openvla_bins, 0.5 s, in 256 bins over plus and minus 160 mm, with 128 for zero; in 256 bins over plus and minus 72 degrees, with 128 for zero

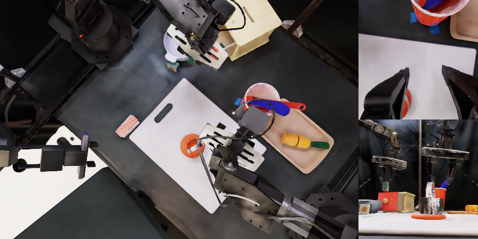R 144 38 587, 28 -31 91, 85 52 -9, 47. L 39 -175 602, 3 -6 100, -81 -59 -1, 21. Camera 705, -2 -13 -99

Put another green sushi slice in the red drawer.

128 128 128 128 128 128 226 171 65 118 126 135 165 0
